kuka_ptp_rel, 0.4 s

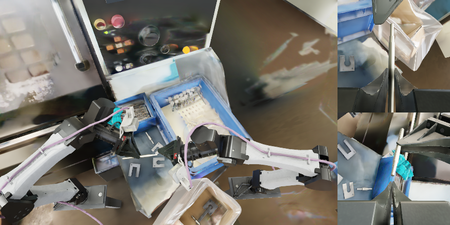R joints 73 78 68 -14 -21 -68, 103 24 387, -8 92 -37, 49 36 80, 0. L joints -44 73 73 -49 59 14, 101 107 382, -35 -85 -39, -88 14 46, 8. Camera -96 4 1068, 46 -2 -89, -6 -100 0

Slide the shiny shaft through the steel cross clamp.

R: PTP_REL {A1 -0.85, A2 -0.10, A3 0.04, A4 -0.10, A5 -1.37, A6 -0.45}
L: PTP_REL {A1 0.06, A2 -0.14, A3 0.05, A4 -0.69, A5 -0.11, A6 0.06}
L: GRIP(0.0)
